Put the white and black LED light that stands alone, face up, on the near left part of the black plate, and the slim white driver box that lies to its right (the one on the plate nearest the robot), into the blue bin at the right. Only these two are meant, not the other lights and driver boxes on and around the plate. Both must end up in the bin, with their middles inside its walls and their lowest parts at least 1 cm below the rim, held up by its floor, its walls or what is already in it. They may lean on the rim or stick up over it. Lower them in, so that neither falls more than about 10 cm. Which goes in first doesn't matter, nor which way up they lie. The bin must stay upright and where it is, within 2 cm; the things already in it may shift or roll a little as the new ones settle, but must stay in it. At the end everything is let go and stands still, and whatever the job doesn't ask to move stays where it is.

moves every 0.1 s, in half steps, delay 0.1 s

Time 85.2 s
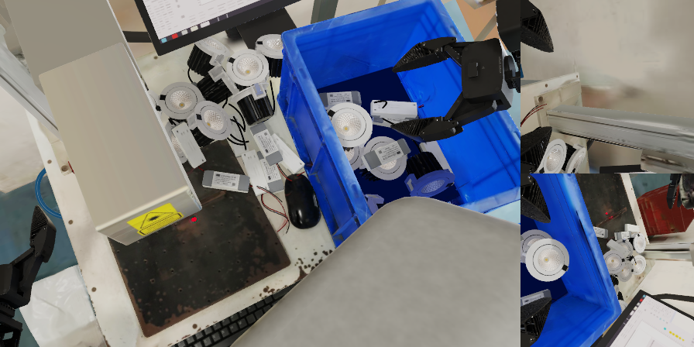C572 R547647327426566513512495599091e651581257 L396668292482528594598498520092e469657172

hold
hold
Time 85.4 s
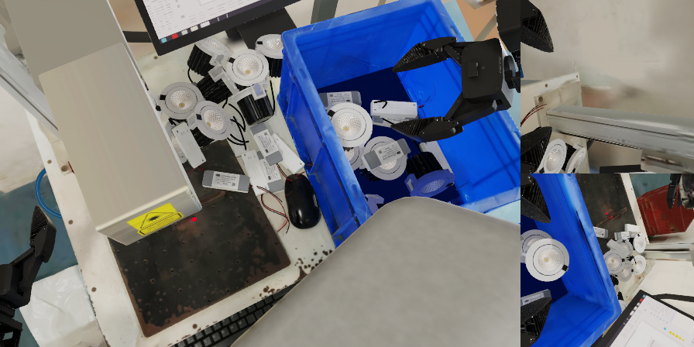C572 R547647327426566513512495599091e651581257 L396668292482528594598498520092e469657172

done
